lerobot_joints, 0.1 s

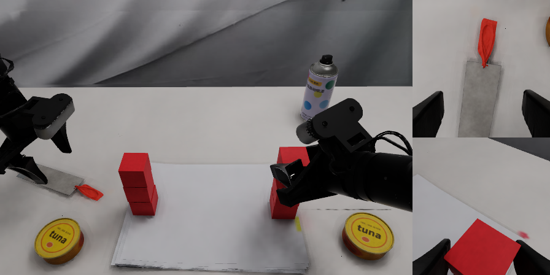R joints 22 82 -30 -33 -16 25, 327 -128 132, 68 46 -57, 55 -83 0, 54. L joints 4 120 -87 -11 66 114, 393 296 75, -2 -19 -98, -97 24 -2, 71. Camera 10 -13 488, 73 4 -69, 1 -100 -4
{"right_j1.pos": 22.1, "right_j2.pos": 81.5, "right_j3.pos": -29.6, "right_j4.pos": -33.1, "right_j5.pos": -16.1, "right_j6.pos": 25.0, "right_grip.pos": 54, "left_j1.pos": 4.1, "left_j2.pos": 119.8, "left_j3.pos": -86.6, "left_j4.pos": -11.4, "left_j5.pos": 66.5, "left_j6.pos": 114.5, "left_grip.pos": 71}

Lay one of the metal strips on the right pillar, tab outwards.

{"right_j1.pos": 22.1, "right_j2.pos": 82.8, "right_j3.pos": -28.9, "right_j4.pos": -30.1, "right_j5.pos": -17.5, "right_j6.pos": 21.5, "right_grip.pos": 13, "left_j1.pos": 3.5, "left_j2.pos": 121.7, "left_j3.pos": -85.2, "left_j4.pos": -11.7, "left_j5.pos": 63.5, "left_j6.pos": 114.9, "left_grip.pos": 72}
